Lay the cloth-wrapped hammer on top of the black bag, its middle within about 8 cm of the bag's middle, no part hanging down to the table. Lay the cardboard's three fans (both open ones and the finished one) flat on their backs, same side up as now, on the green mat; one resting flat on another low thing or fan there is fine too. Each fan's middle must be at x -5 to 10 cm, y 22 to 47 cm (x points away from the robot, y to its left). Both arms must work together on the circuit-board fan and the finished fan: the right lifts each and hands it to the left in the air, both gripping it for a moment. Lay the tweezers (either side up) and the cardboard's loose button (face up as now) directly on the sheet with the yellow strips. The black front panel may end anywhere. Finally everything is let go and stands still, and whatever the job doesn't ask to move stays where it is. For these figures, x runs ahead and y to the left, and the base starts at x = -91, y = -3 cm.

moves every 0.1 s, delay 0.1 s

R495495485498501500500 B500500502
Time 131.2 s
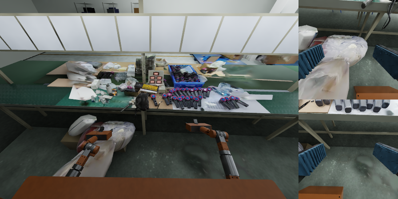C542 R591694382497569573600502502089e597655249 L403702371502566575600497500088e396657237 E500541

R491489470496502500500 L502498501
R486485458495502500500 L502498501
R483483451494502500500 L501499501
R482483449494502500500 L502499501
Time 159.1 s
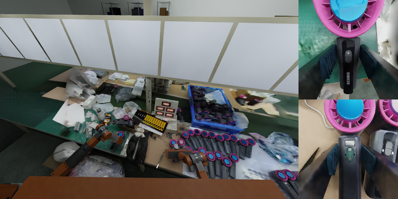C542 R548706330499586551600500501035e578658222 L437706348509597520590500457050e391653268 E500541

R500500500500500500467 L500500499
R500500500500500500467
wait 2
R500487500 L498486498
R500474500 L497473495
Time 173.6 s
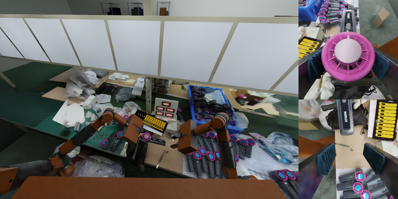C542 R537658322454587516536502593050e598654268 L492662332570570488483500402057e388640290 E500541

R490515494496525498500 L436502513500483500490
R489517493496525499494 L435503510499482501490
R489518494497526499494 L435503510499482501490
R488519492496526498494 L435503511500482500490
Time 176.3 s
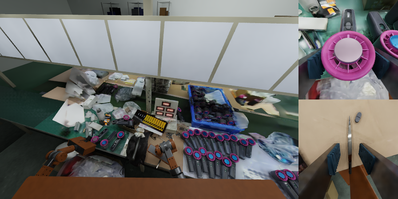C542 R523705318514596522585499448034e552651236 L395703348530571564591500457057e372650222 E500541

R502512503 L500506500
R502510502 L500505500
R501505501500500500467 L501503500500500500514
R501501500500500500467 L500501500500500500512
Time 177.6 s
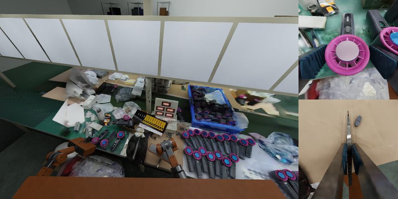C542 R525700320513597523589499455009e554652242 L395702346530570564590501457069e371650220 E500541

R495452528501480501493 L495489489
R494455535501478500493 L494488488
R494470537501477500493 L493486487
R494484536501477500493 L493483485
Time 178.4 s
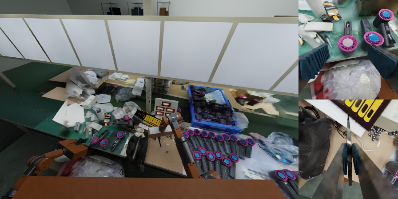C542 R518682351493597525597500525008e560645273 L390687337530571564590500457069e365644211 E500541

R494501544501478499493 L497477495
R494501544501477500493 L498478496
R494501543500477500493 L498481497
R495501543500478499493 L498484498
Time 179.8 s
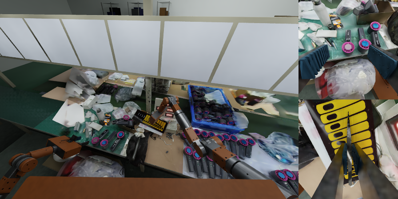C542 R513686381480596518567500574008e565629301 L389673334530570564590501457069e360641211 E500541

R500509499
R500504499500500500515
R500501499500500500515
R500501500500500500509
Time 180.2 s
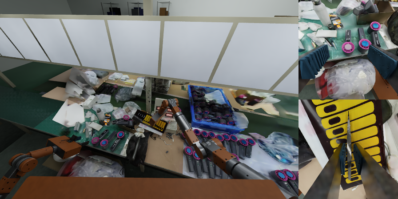C542 R513689380480596518567500574022e566630300 L389673334530570564590501457069e360641211 E500541

hold
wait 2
R501488498
R502476496
R507481489500492500500
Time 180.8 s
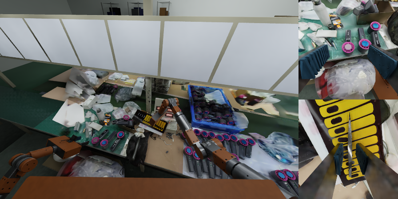C542 R513684379480596517567500574022e567631299 L389673334530570564590501457069e360641211 E500541

R511491480500483500500
R517498470500478499500
R522501464501475499500
R523503462500474500505
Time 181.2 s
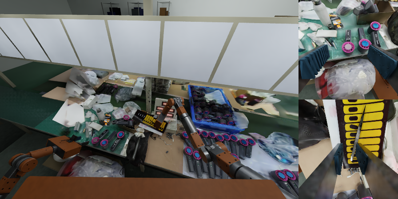C542 R520681367476596510539500592022e574636296 L389673334530571564590501457069e360641211 E500541

R523503461500474500505
R523503462500474500500
R524503462500474499500
R523502462501474499500
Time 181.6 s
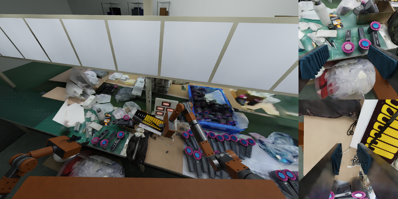C542 R529682349474597499498500600027e586643289 L389673334530571564590501457069e360641211 E500541

R522503462500474500500
R518508468500475500506
R514512474500477499506
R509524479500483499500
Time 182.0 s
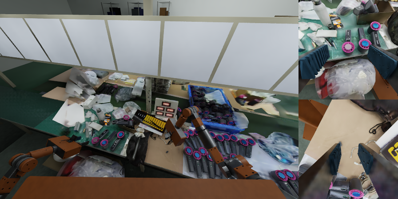C542 R536685334477597490459500591032e595646284 L389673334530571564590501457069e360641211 E500541

R504534483500488500500
R500533488499491500500
R497530494500493500500
R498516497500496500500
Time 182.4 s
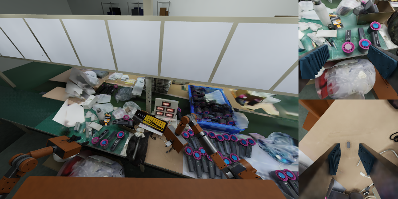C542 R536699330478597487446499584032e598649280 L389673334530571564590501457069e360641211 E500541

R500503498
hold
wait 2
R498510499
R495520498
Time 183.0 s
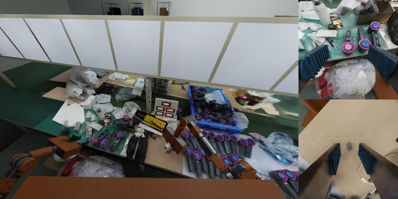C542 R536701330478597487445499584032e598649279 L389673334530571564590501457069e360641211 E500541

R496518497
R497513498
R498510498
R498508498
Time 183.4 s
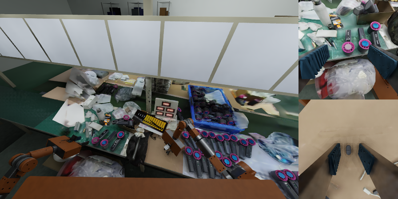C542 R535708329478597486445500584032e598650278 L389673334530571564590501457069e360641211 E500541

R499504499500500500468
R499501499500500500468
R499501499500500500479
R500500500500500500491
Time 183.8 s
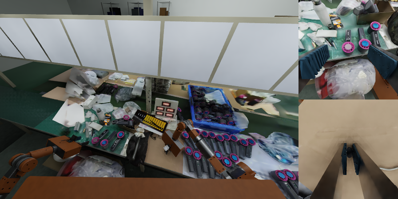C542 R535709328478597486445500584008e597650277 L389673334530571564590501457069e360641211 E500541

R500500500500500500493
R500500500500500500493
R500490500500501500493
R500480499500503500493
R499467499500511500493
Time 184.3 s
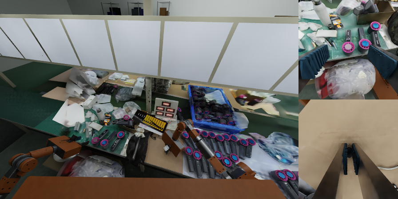C542 R535705328479597486447500585008e597650277 L389673334530571564590501457069e360641211 E500541

R499457499500517500493
R499457505500520500493
R498459510500522500493
R496473525501522501493
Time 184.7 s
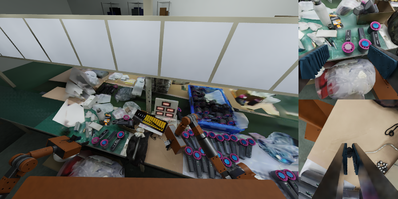C542 R535687329476597493475501597008e594649279 L389673334530571564590501457069e360641211 E500541

R496487538501522501493
R496495545500522500493
R496500550500522500493
R496501551500522501493
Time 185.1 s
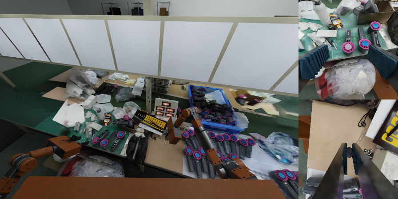C542 R533685349475597502510500599008e588645286 L389673334530571564590501457069e360641211 E500541

R496501551500522501493
R496501551500522500493
R496501550499522500493
R496499541500517500493
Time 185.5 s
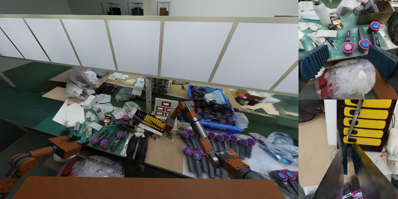C542 R532686371477597511544500590008e582638295 L389673334530571564590501457069e360641211 E500541

R496499532500513500493
R497500516500507501493
R499499503
hold
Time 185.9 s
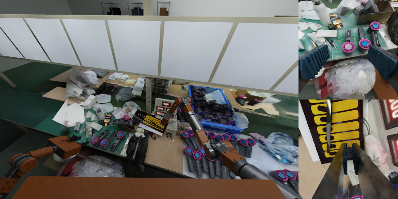C542 R532686380478597514554500584008e578633300 L389673334530571564590501457069e360641211 E500541

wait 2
R498506503
R496512505
R497511503
R499508501
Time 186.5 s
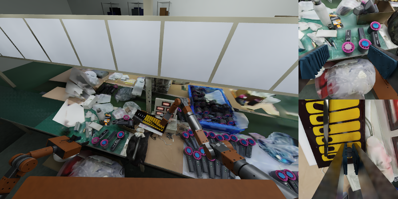C542 R531689381478596514554500584008e578633300 L389673334530571564590501457069e360641211 E500541

R500504500500500500514
R500501500500500500512
R500500500500500500506
hold
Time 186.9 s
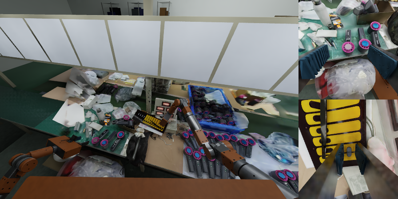C542 R530690381478596514554500584020e578633300 L389673334530571564590501457069e360641211 E500541

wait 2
R500488500
R500474500
R509465490500504500500
R518461479500507500500
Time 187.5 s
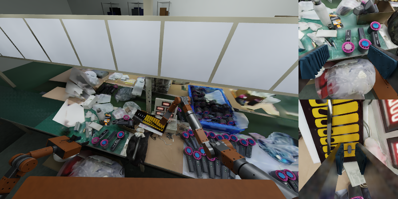C542 R531680379478596514556501583020e579634299 L389673334530571564590501457069e360641211 E500541

R529472467501512500500
R538484457501516500500
R534492461500513500500
R526494471500509500500
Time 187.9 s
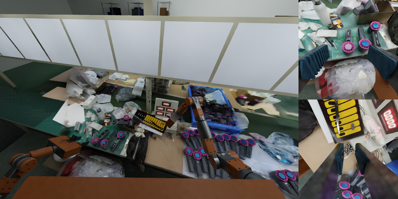C542 R545671362481596518571501571020e585641291 L389673334530571564590501457069e360641211 E500541

R512496486500505500500
R503500497
hold
hold
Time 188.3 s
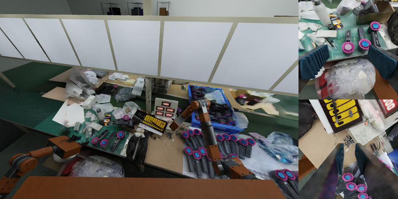C542 R548671359482597519574501567020e587644287 L389673334530571564590501457069e360641211 E500541

hold
hold
hold
hold
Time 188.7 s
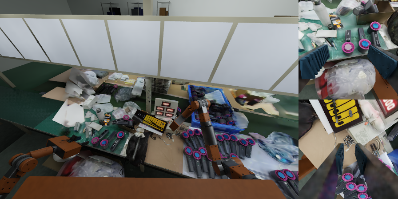C542 R548671359482597519574501567020e587644287 L389673334530571564590501457069e360641211 E500541

hold
hold
hold
hold
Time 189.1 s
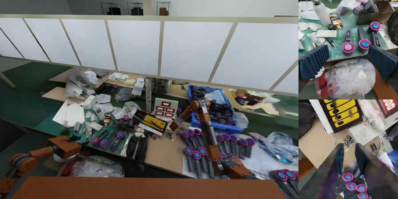C542 R548671359482597519574501567020e587644287 L389673334530571564590501457069e360641211 E500541

hold
hold
hold
hold
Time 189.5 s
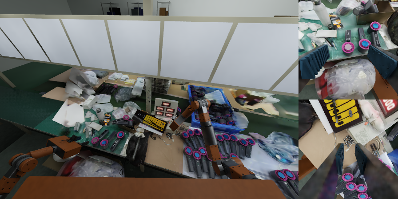C542 R548671359482597519574501567020e587644287 L389673334530571564590501457069e360641211 E500541

done
